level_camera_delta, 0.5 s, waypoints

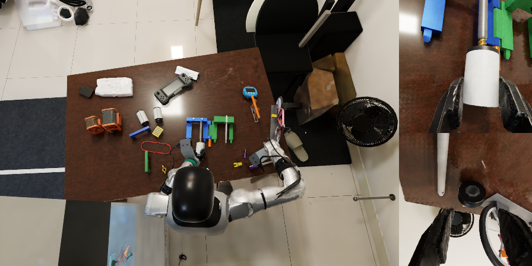R 334 1019 246, 33 93 16, -43 0 90, 50. L -12 1035 249, 34 64 69, 91 -41 -7, 40. Camera 1078, -1 95 31, 100 1 0

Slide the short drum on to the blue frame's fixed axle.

R500500500500500500499 L504500509499501499460
